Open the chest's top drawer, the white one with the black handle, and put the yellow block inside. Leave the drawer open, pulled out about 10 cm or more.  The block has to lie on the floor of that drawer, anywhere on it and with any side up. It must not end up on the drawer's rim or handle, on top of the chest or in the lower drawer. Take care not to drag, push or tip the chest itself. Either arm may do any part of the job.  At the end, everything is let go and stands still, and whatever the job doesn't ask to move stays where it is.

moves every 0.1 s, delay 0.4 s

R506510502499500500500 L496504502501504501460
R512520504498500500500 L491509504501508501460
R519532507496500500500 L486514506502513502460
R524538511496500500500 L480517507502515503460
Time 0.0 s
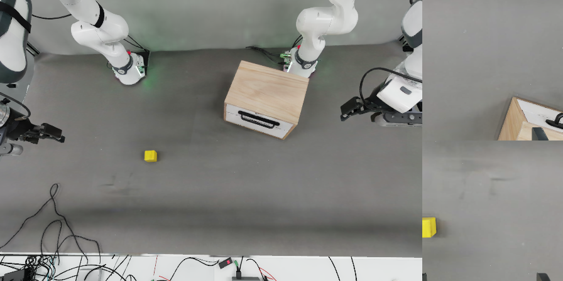C569 R363650308499600501400499493083e362597426 L609646324498600498400498501084e622592443

R526539516495501500500 L478518507502517504472
R525538519495502500500 L477518506502517505482
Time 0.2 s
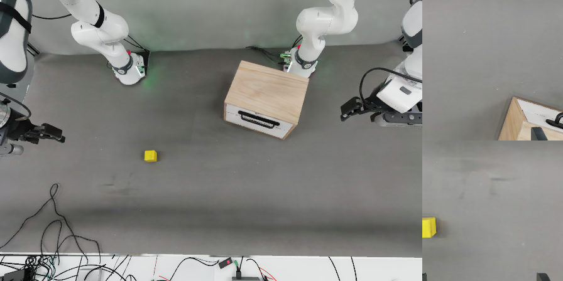C569 R363651308499600501400499493083e362597426 L609647324498600498400498502075e622592443

R524538520494502500500 L478518506502517505500
R523538520494502501500 L478518506502517505500
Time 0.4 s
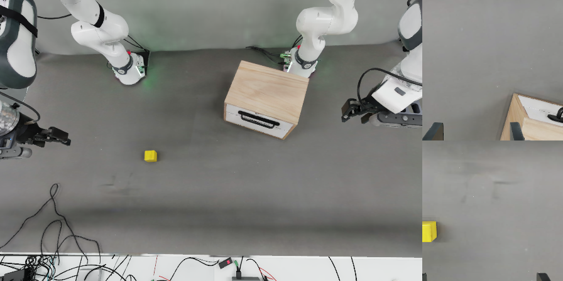C569 R366657307500600499400499492083e362596427 L608649325498600500400498508047e622592443

R516526517495502501500 L483514504501513504500
R516526517495502501500 L482514504501513504500
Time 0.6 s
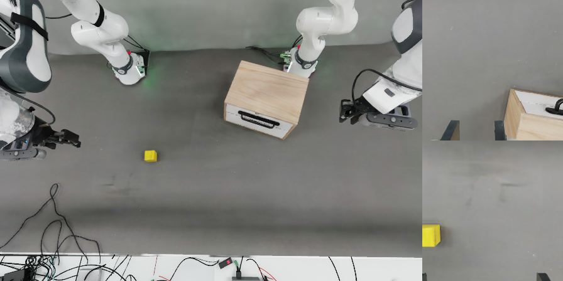C569 R370663308500600498400500491083e362595429 L605651326496600501401496516025e621592443

R516527515495502501500 L481514504501514504500
R519532515495501501500 L479516505501516505500
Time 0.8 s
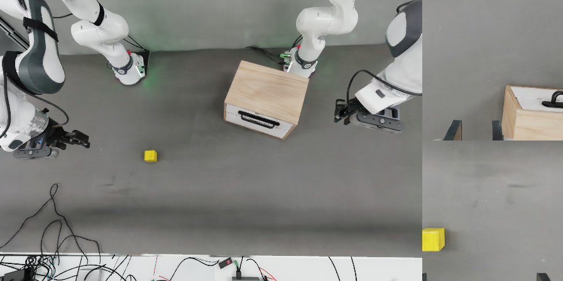C569 R374670309501600495400501492083e362595432 L602654327495600504403494525023e621592443

R515525513496501502500 L483513503500512504500
R516527513495501502500 L483514504501513504500
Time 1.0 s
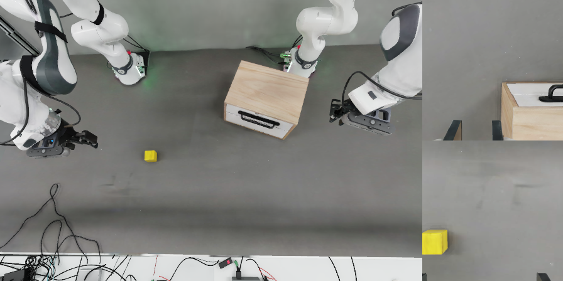C569 R377675311501600493400501492083e362594434 L600656328494600505405492531023e621592443

R517528513495502501500 L482514505501514504500
R520532514494502501500 L479516506501516505500
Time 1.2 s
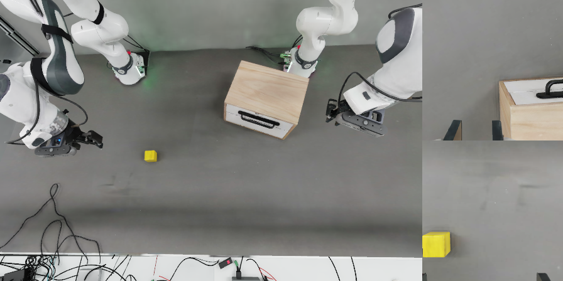C569 R380680312502600491400501492083e362593435 L598658329493600507408491537023e621592442

R515524513495502501500 L482512504501512504500
R516525513495502501500 L482513504501513504500
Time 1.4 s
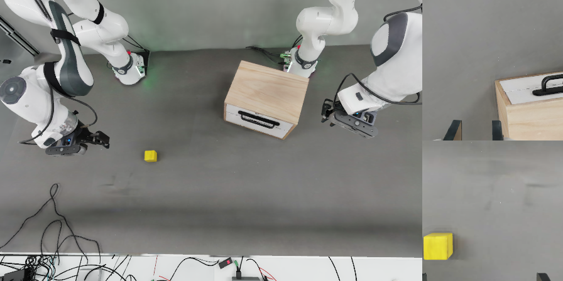C569 R382685313502599490400501491083e363593436 L595661330492599508410489543023e620592442

R517526513495502501500 L481514504501514505500
R520531513494501501500 L479516505501516505500
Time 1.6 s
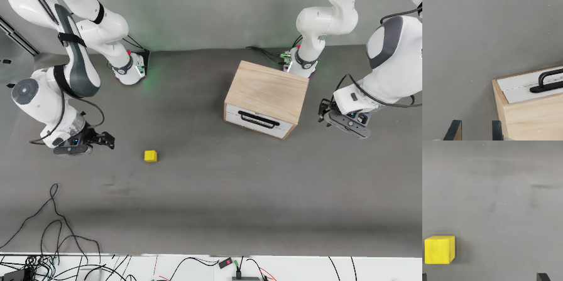C569 R385690314502599488400501492083e363593436 L594662331491599510414488549023e620592441

R516524511496501501500 L483513503501512504500
R517527511496501501500 L482514504501512504500
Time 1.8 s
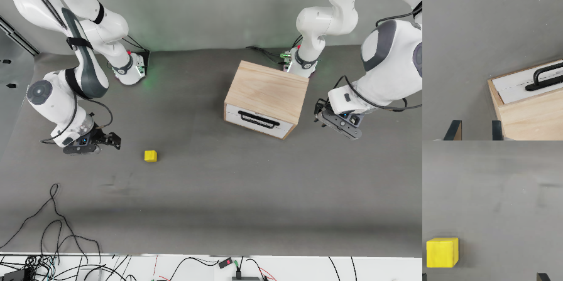C569 R388695315502599486400501492083e363593436 L591665332491599511417486555023e620592441

R518529509495502501500 L481514504501514505500
R521535507494502501500 L479516505501516505500
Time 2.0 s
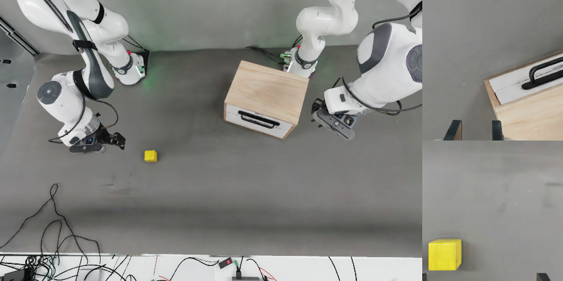C569 R391700317502599484400501492083e364593437 L589666332490599513422484560023e619592440

R517529506496502500500 L483513504501512504500
R519532506496501500500 L482514504501513504500
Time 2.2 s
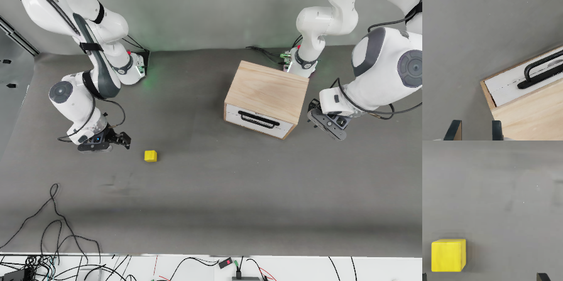C569 R394704319502598482400500492083e364593437 L587669333490598515426483565023e619593439

R519534505496501500500 L480515505502514505500
R522538505495501500500 L478516506502516505500
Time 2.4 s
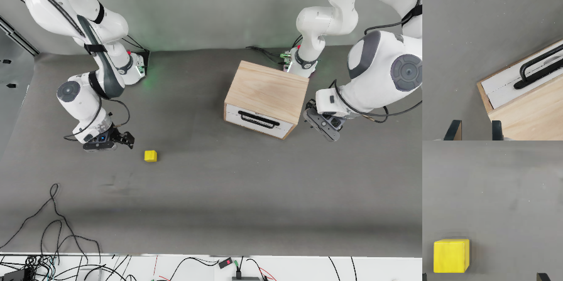C569 R396708320502598480400500492083e365593436 L585671334489598516431481570023e619593439

R525542507495501500500 L474521507502519506500
R526544508495501500500 L471524509503522506500
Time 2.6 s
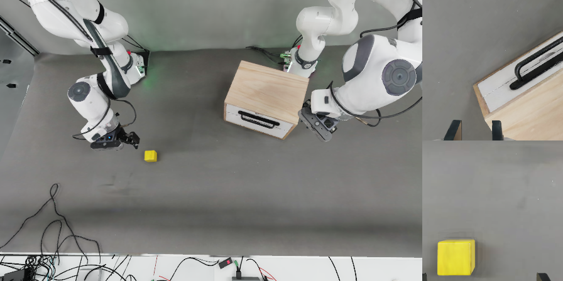C569 R399713321502598478400500492083e366594435 L583673335490598518436480574023e618593438

R520532505496501500500 L477519506502517505500
R516526504497501500500 L476520506502518505500
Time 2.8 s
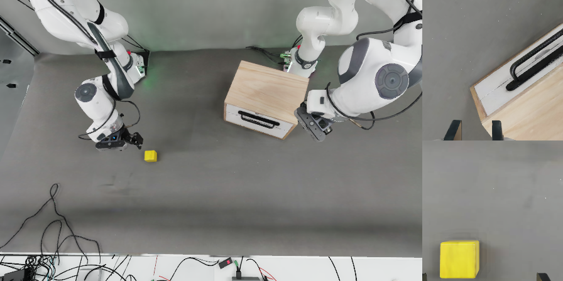C569 R401718322502597476400500492083e367594433 L581675336489597520441478578023e618594437

R513521502497502500500 L474521507502520506500
R511517501497502500500 L471523508503523507500
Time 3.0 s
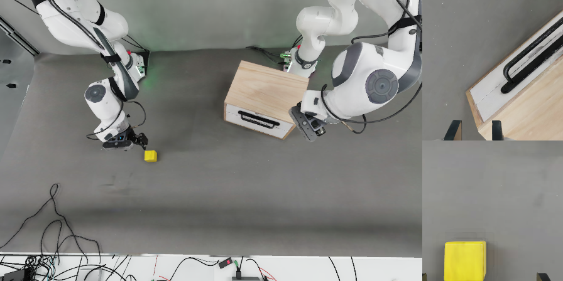C569 R405724323502597474400500492083e369595430 L577678337490597522450475583023e617594435

R510516502497502500500 L468526509504525507500
R508514502 L467527509504526507500
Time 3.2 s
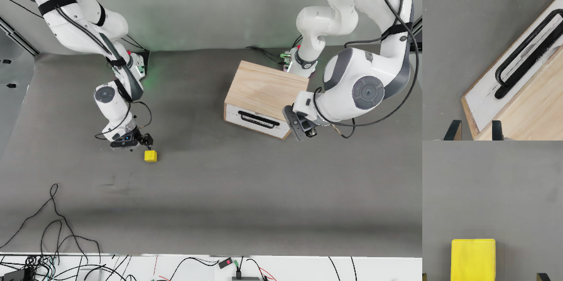C569 R408730325502596473400500492083e370597427 L574681338490596525458473587023e616595433

R506511501 L467527508504526507500
R504507500 L468526506503525507500
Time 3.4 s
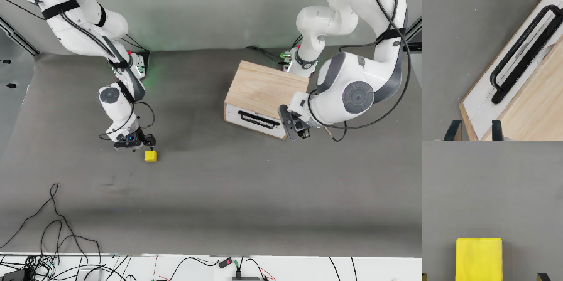C569 R410733325502596472400500492083e372598425 L571684339491596527468471590023e615596432

R502504499 L470523504503524506500
R501501499 L477516500502518505500
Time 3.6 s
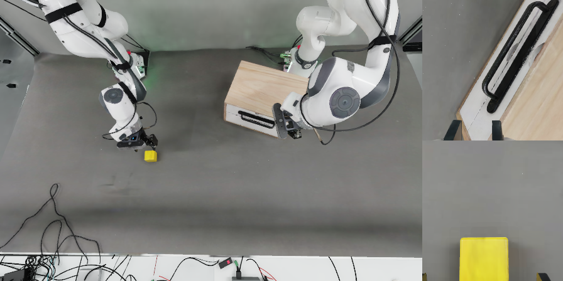C569 R411735326502596471400499492083e373598424 L567688342492595531481468593023e614597430

L481512498501516504500
L485510496501514503500
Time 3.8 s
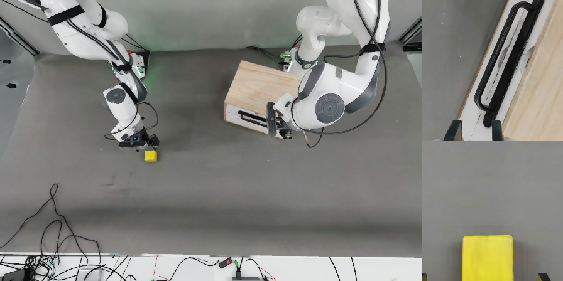C569 R412737326502596471400499492083e374599423 L563693344493594534494466594023e612598427

L487508496500513502500
L489507496500511501500
